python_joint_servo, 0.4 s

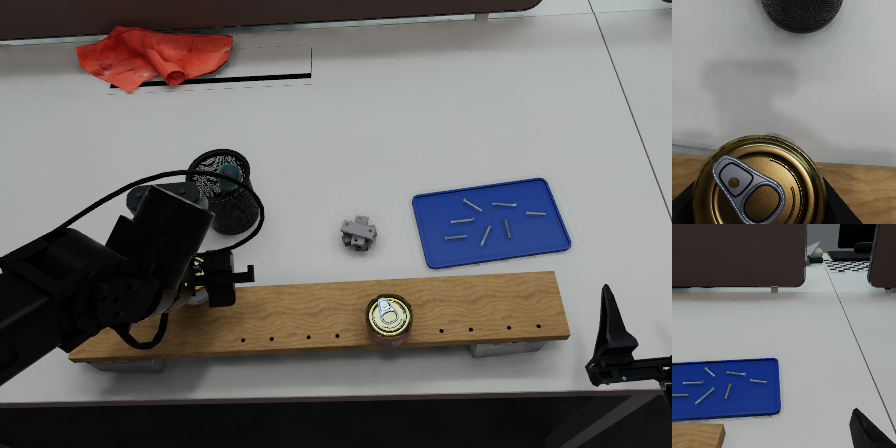R joints 0 4 2 -1 -5 1, 244 -284 156, 99 12 -7, 12 -99 -3, 88. L joints -29 71 50 -41 -19 -30, 285 211 103, 48 6 -88, 9 -100 -2, 53. Camera -3 -10 691, 53 7 -85, 3 -100 -7
right.servo_j([-0.004, 0.062, 0.030, -0.015, -0.088, 0.012])
right.gripper.move(0.088)
left.servo_j([-0.498, 1.247, 0.879, -0.722, -0.339, -0.516])
left.gripper.move(0.053)

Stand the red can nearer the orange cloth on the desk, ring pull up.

left.servo_j([-0.220, 1.307, 0.911, -0.624, -0.177, -0.243])
left.gripper.move(0.041)
